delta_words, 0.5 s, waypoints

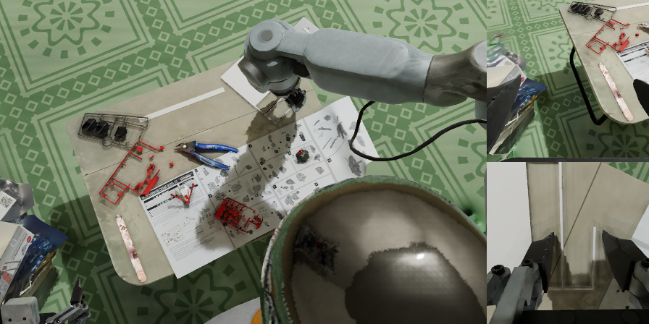R 91 1147 535, 14 98 16, 73 0 -69, 42. L -312 984 141, -5 60 80, 100 -3 8, 92. Camera 1160, 0 94 33, 100 0 0

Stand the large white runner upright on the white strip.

R right 3 up 3 away 1 tipnear 18 tipleft 17 open 1
